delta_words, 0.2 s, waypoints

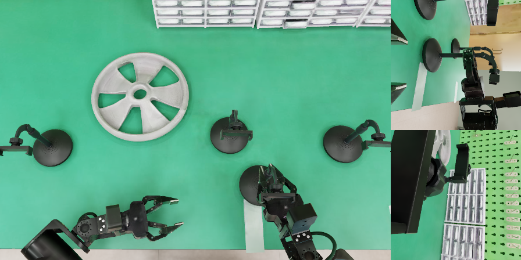R 166 812 204, -26 19 95, 96 0 27, 16. L -55 861 112, 96 18 21, 21 -1 -98, 49. Camera 947, -1 93 36, 100 1 0

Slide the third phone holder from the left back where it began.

R right 52 up 6 away 32 tipaway 1 close 13 L right 3 down 1 away 14 cw 6 open 1
